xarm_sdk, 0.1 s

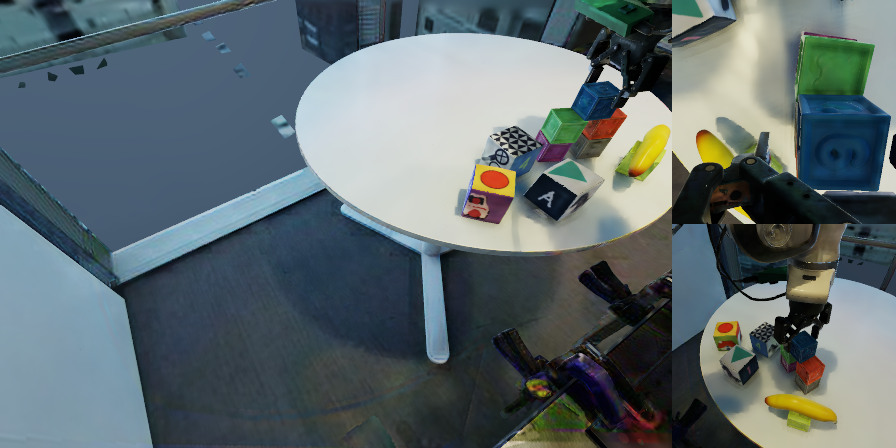R 517 -334 149, -2 0 -100, 90 -42 -2, 86. Camera 250 416 526, 57 -28 -78, -50 -86 -6
arm.set_servo_cartesian([516.6, -334.1, 148.7, -178.8, 0.4, 64.9])
arm.set_gripper_position(825)

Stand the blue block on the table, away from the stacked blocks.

arm.set_servo_cartesian([525.5, -338.4, 139.6, -179.7, -0.1, 64.4])
arm.set_gripper_position(430)
